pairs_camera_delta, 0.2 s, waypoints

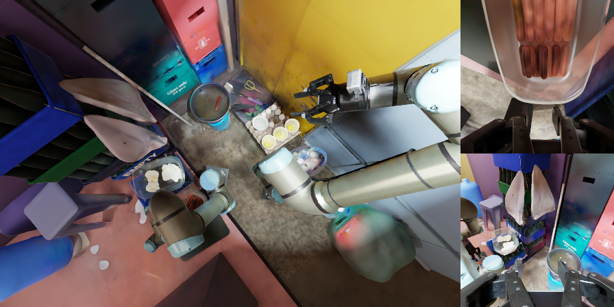R 203 -148 531, -76 -2 64, 12 -99 11, 55. L -320 402 1213, 36 -33 87, -88 -42 21, 37. Camera 1439, -8 -11 -99

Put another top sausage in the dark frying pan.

R: position x=+0 y=+0 z=+0 | L: position x=-3 y=+26 z=+56 rotation rx=+3.1 ry=-3.8 rz=-1.4 grip=-1
